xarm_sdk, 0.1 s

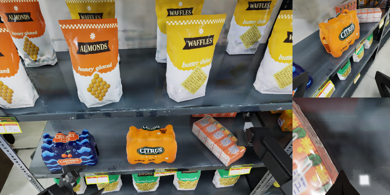R 542 -405 73, 50 -3 -87, -4 -100 1, 0. L 327 212 191, 66 -66 -35, -74 -65 -16, 99. Camera -14 29 869, 73 -1 -68, -4 -100 -2
right.set_servo_cartesian([542.2, -405.4, 73.2, 179.2, -30.1, -1.8])
right.set_gripper_position(0)
left.set_servo_cartesian([327.1, 211.5, 190.6, -154.7, -67.5, -72.1])
left.set_gripper_position(840)

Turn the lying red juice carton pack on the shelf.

right.set_servo_cartesian([525.2, -368.8, 58.4, 180.2, -29.0, -1.9])
left.set_gripper_position(849)
